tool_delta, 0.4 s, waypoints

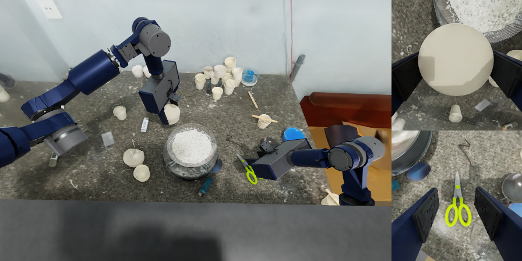R 223 610 279, -26 88 40, 83 0 55, 45. L -86 544 425, 11 99 -4, -37 0 -93, 73. Base. Head 0 57. Camera 713, 1 84 54, 100 -2 0

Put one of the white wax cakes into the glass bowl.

R496501514500499500499 L615539520505501463459 B500500500 E500500
